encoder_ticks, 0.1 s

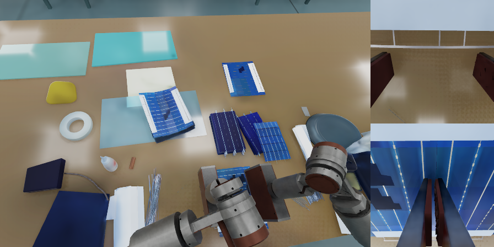R joints 130 -80 -129 -91 46 106 132, 348 -115 16, -3 25 -97, -100 -10 1, 2. L joints -105 -110 155 -89 -7 112 15, 347 19 17, 0 -1 -100, -100 -10 0, 71. Camera 311 125 676, 44 -6 -89, -4 -100 5
3524,1136,583,1015,2573,3252,3551,2,850,800,3814,1039,1972,3326,2219,71

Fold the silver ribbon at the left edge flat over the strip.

3525,1134,581,1016,2570,3253,3554,1,858,812,3807,1012,1967,3300,2225,70
